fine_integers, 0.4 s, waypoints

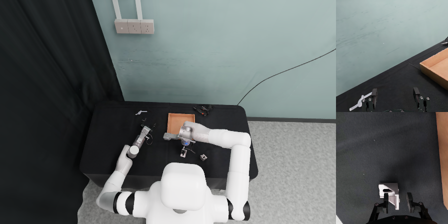R 406 -43 42, 0 0 -100, 96 -27 0, 35. L 583 209 90, 94 -33 -11, -34 -89 -30, 70. Camera -115 44 1337, 54 2 -84, 5 -100 0
40622,-4273,4215,-24978,-19019,-37,3467,58308,20929,9016,22067,-7303,20853,7000

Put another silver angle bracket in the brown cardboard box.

40527,-4338,3462,-25018,-18992,35,0,58308,20929,9016,22067,-7303,20853,7000
